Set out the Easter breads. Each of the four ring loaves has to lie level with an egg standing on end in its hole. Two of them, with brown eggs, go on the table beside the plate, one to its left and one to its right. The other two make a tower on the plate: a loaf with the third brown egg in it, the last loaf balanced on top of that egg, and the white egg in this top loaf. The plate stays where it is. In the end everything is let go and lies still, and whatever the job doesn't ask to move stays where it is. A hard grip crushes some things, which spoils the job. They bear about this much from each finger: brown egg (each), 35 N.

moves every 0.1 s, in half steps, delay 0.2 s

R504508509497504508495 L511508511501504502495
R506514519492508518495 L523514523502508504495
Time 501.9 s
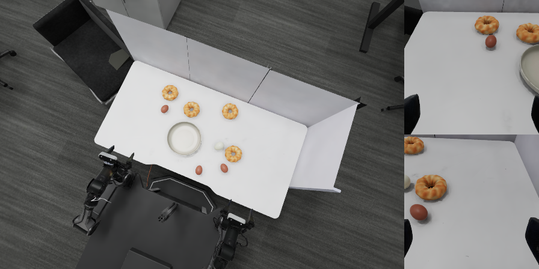C579 R545788227538548579591494460100 L399791291528555579594500467100

R513532542486518538491 L550532548500516506491
R521544561479528554491 L572546568498524510491
R525558576475540565491 L583558580495526509491
R526564582475548569491 L584562587493524509491
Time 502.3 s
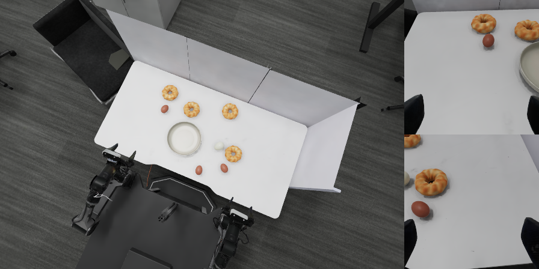C579 R546792230535558573589503454091 L403794295530556577592504462091

R524568590476554566491 L573560591492518508491
R520568596479558563491 L561558596494512507491
R511566610485562558491 L546558604500502504491
R505570621487562553491 L535558611503498503491
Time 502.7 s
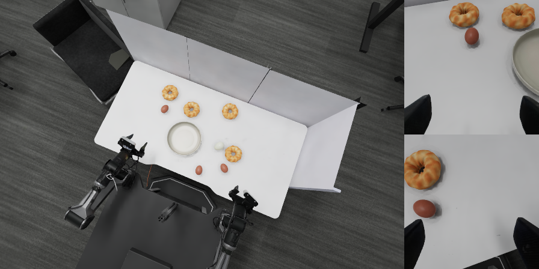C579 R549804243524582552567525430077 L415805309534564569586508450077

R491578634492564549491 L531560615508496499491
R479582641496566547491 L528558620512498497493
R467582635502566542491 L540552626519502488500
R463576626505562537495 L550552626520504481500
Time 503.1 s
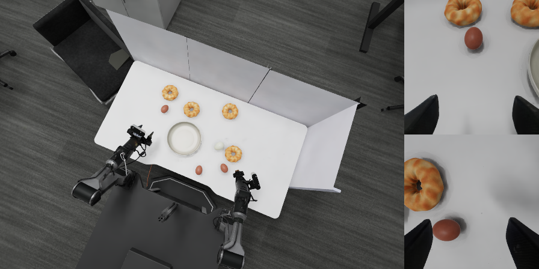C579 R549817262512593536529531409063 L421818326532567567586510450064

R467556594506546526500 L557546617523506471500
R476538566505532517500 L556546604521508467500
R487518536504518509500 L545532577516506472500
R493506520502508504500 L533518553514506477500
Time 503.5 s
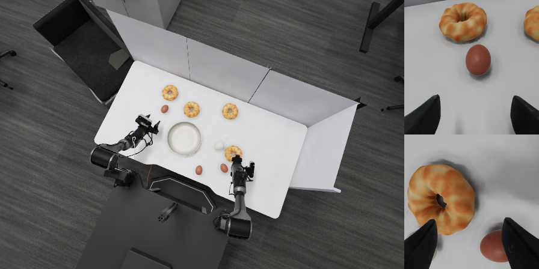C579 R545830280506594533493533406057 L429830345539559571585506448062

R498500512 L519504531509502485500
R499500509 L508498518505500491500
R499500507 L504494509502500495500
R500500506 L501494508
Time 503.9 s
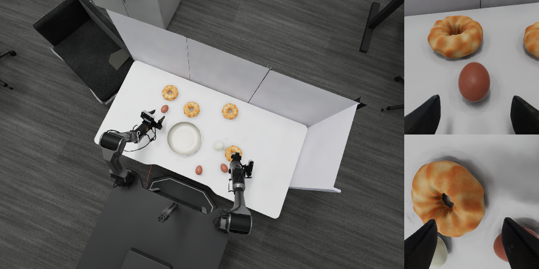C579 R543831283505594533486534407057 L434834353547551573584501445062

R500500504 L501496508
L501496508
L500496506
L502496504
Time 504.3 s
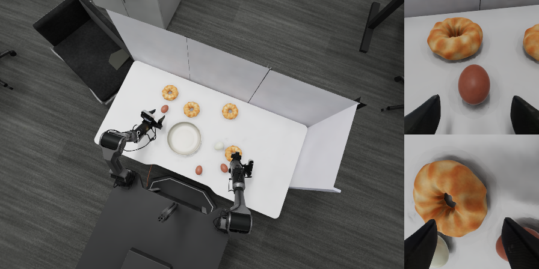C579 R543831283505594533486534407057 L434834353547550573584500445062

L501498502
hold
hold
hold
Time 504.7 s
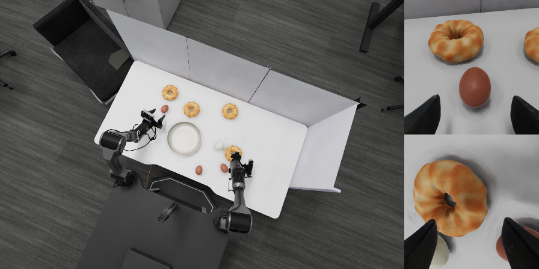C579 R543831283505594533487534407057 L434834354548549573584499446062

R500510504 L506508508500502500500
R499522509 L511516517500506500500
R501542519 L520528528500508500500
R504556524 L526536537500506500500
R504554524 L525534535
R505544522 L521530530
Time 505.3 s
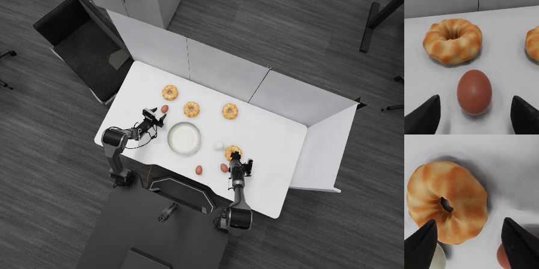C579 R543836285505595532487533406057 L436837357550549572582499443062

R504528516 L518520518
R503518512 L511512511
R503508507 L506504504501500502495
R502502506 L505502502501500502495
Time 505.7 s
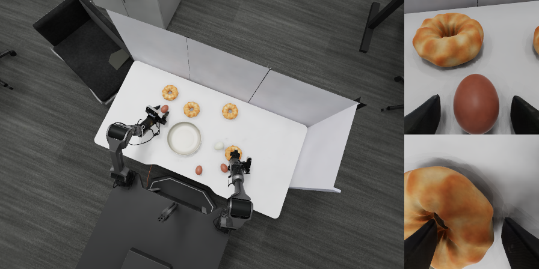C579 R544844287505594532487533406057 L439842362551549571582499442062

R502500504504500500495 L504500500501500502491
R503500503503500501495 L502502499501500502491
R503500501502500499491 L502502499501500502491
R501502497500502500491 L502502499501500502491
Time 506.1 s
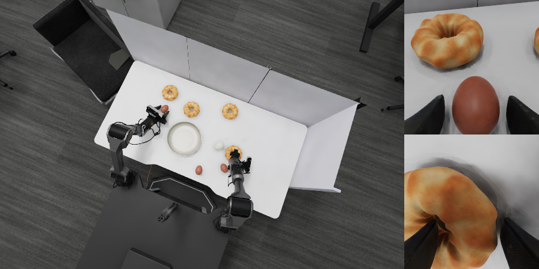C579 R544844288505594534488534407053 L440842362551549571582499442052

R501502497500502500491 L502500499500500500491
R501502497500502500491 L502500499500500500491
R501502497500500500491 L502494499500500500491
R500502496500500500491 L501486497498500501495
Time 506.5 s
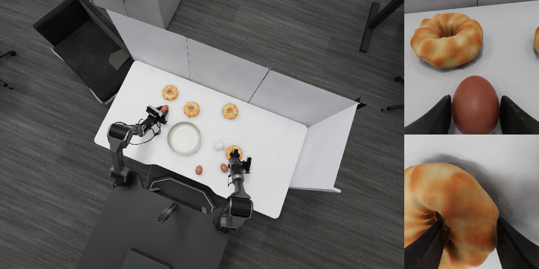C579 R544844289505594534487535407042 L440842362550549571582499442042

R498494496500498500491 L498462496498500501495
R498486496498498501495 L497440493498500501495
R497462493498498501495 L495442489497502499506
R496438491500500500495 L495456483
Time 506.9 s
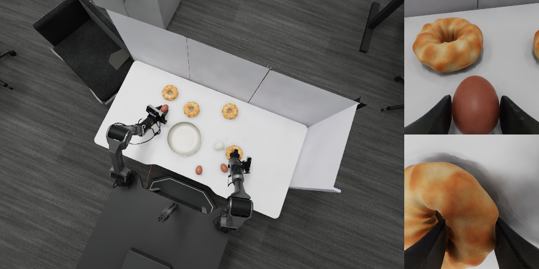C579 R544844289505594534487535407039 L440839363550549572582500443041

R497434493502500499506 L493480483
R498440496 L492494486
R499460503 L492500490
R500476504 L492502492
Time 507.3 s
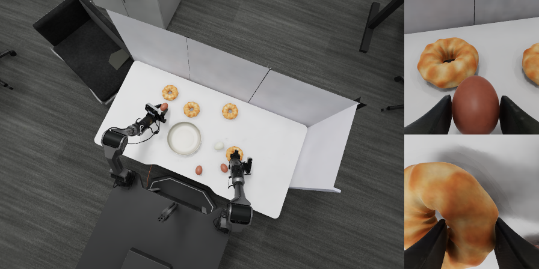C579 R544837286505594533488533407039 L441831362552548571581500441041

R498484505 L492502492
R499486507 L492502492
R499486507 L493502494
R499486507 L497500497
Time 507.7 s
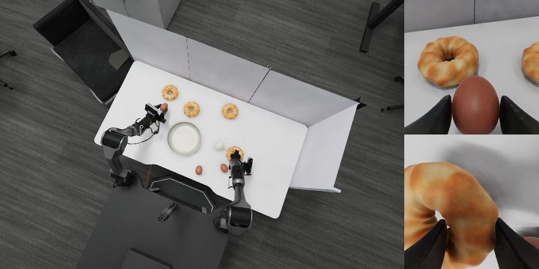C579 R544835286505594533488533406039 L440831361551549571581499442041

R498488505
R499492503
hold
hold
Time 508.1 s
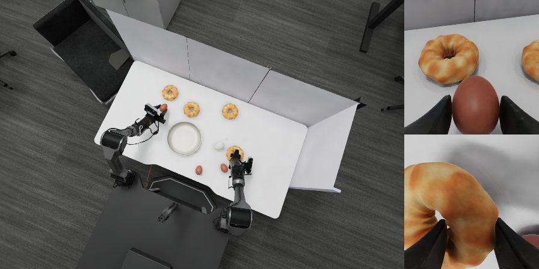C579 R543834287505594534488534407039 L440831361551550570581499442041

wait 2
R486490512503496501500
R471482525504490500500
R433466552506478500500
R402456571507470501500
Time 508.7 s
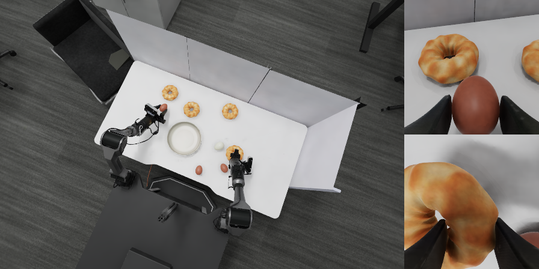C579 R542832288505594535489535407039 L440831361551550570581499442041

R370464578504462500500
R355478573500460500500
R342494562497458499500
R338504552495458498500
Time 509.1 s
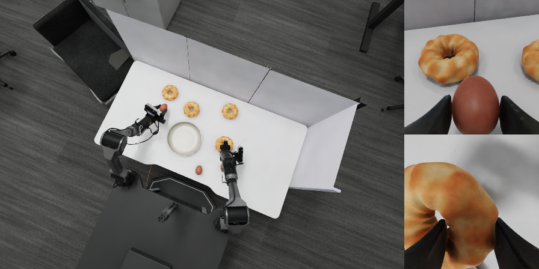C579 R525824300497591540506540409039 L440831361551550570581499442041

R333516537495460498500
R331524527492460497500
R343540513491464495500
R355554506491468495500
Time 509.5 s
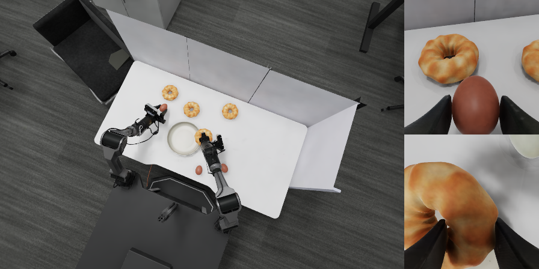C579 R496824310488592538528540412039 L440831361551550570581499442041

R402570499493478494500
R442580500496488495500
R477574501497494497500
R494562507
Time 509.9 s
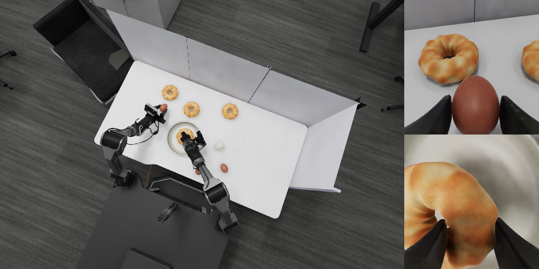C579 R473832310483594531543535417039 L440831361551550570581499442041

R501540508
R502530506
R504522500
R506520498
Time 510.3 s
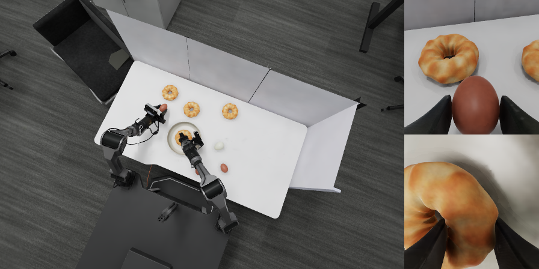C579 R471839311483594531544535417039 L440831361551550570581499442041

R507518497
R508518499
R508516499
R507516497
R506514498
